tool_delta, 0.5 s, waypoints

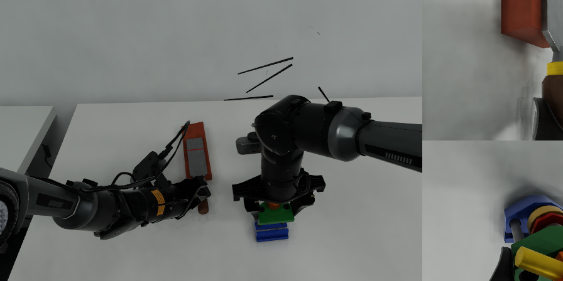R 87 503 287, 1 100 0, 100 -1 9, 60. L -49 550 353, 56 63 54, 70 -71 10, 21. Camera 580, -4 74 67, 100 5 0

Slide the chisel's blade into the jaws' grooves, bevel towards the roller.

R500500499500500500459 L514513467502499511479
